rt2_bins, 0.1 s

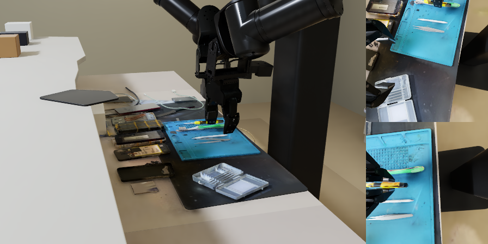R 170 2 49, 1 0 -100, 11 99 1, 12. L 234 241 116, 3 -17 -99, -17 97 -17, 79. Camera 612 1185 468, -27 -91 -32, -96 28 0

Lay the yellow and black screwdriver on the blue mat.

0 127 129 122 128 129 132 255 128 128 128 128 128 128 65
